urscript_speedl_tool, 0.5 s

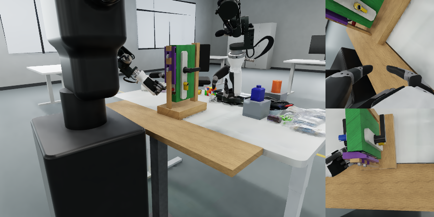R 208 181 804, -60 61 52, 71 70 -1, 23, tips -3 114 203, -4 158 209, -13 120 143, -34 125 145, -52 130 146. L 31 188 1068, 95 -18 -27, 25 94 25, 10, tips 11 120 204, 12 152 207, 20 120 144, 41 126 145, 59 131 145. Camera 348, 0 30 95, 100 1 0

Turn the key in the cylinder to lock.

speedl(in_tool([0.000, 0.000, 0.000, 0.00, 0.00, 0.00]), a=5) # right
rq_move(191) # right
set_thumb([0.000, 0.000, 0.000]) # right
set_index([0.000, 0.000, 0.000]) # right
set_middle([0.000, 0.000, 0.000]) # right
set_ring([0.000, 0.000, 0.000]) # right
set_little([0.000, 0.000, 0.000]) # right
speedl(in_tool([0.000, -0.002, 0.002, -0.24, 0.00, -0.43]), a=5) # left
rq_move(255) # left
set_thumb([0.000, 0.000, 0.000]) # left
set_index([0.000, 0.000, 0.000]) # left
set_middle([0.000, 0.000, 0.000]) # left
set_ring([0.000, 0.000, 0.000]) # left
set_little([0.000, 0.000, 0.000]) # left
